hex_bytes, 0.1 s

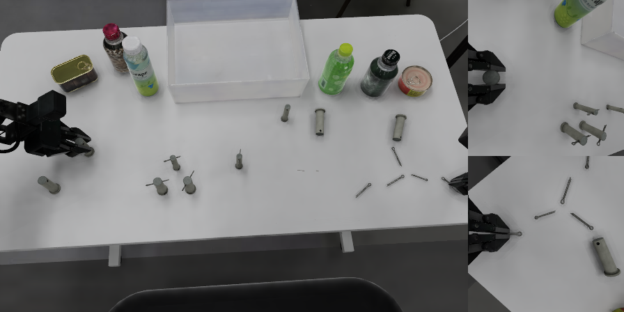R 517 829 265, -20 96 18, 66 0 76, 3. L -349 802 353, 54 84 10, 17 1 -99, 20. Camera 846, 0 93 38, 100 0 0

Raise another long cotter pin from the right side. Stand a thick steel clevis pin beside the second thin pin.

8037F67DD80C7FA804FFF8548177AA7F87F97FEFFF
